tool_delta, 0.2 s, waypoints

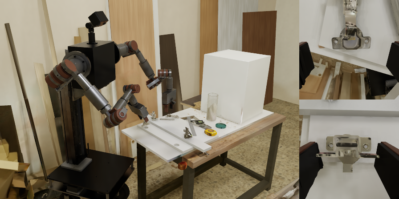R -40 796 1787, 38 87 33, 63 1 -77, 52. L 148 806 2001, 0 100 0, -53 0 -85, 71. Camera 887, 0 34 94, 100 0 0

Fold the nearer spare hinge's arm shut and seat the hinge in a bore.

R497503506499502499497 L500500500500500501501
